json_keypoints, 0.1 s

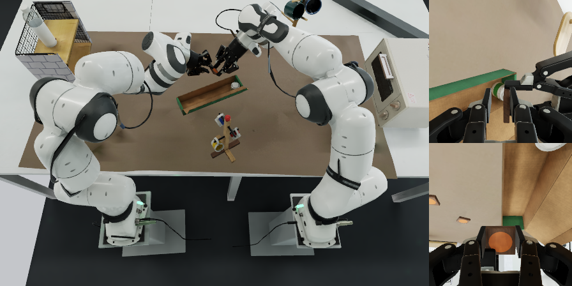R 573 17 129, -31 64 -71, -90 -43 1, 39. L 573 54 141, 28 -60 -75, 32 -68 66, 26. Camera -203 21 1079, 40 0 -92, 1 -100 0
{"right": {"points": [609.9, -59.6, 213.9, 599.5, 29.6, 129.0, 546.1, 4.2, 129.4]}, "left": {"points": [539.8, 125.8, 231.5, 580.7, 38.4, 156.6, 566.1, 69.8, 126.1]}}

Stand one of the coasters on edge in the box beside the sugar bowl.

{"right": {"points": [609.9, -59.6, 213.9, 581.9, 21.2, 129.1, 563.8, 12.6, 129.2]}, "left": {"points": [547.2, 119.4, 232.7, 587.6, 34.1, 155.4, 573.2, 63.8, 127.3]}}
